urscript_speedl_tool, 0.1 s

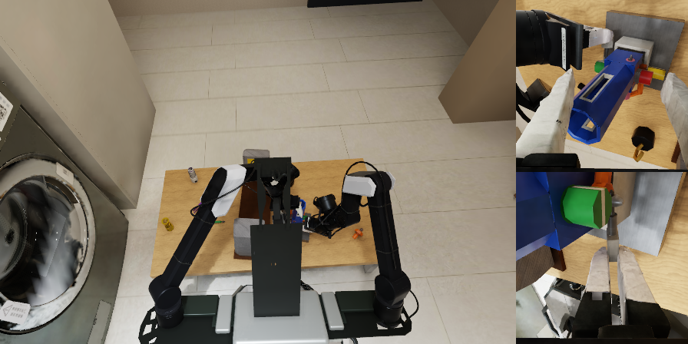R 160 1101 457, -49 85 18, 86 51 -10, 7. L 92 982 465, 36 90 -24, -91 39 10, 70. Camera 1439, -2 83 56, 100 3 0

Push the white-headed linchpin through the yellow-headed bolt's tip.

speedl(in_tool([0.002, -0.012, 0.001, 0.02, -0.04, 0.00]), a=5) # right
rq_move(255) # right
speedl(in_tool([0.000, 0.000, 0.000, 0.00, 0.00, 0.00]), a=5) # left
rq_move(77) # left
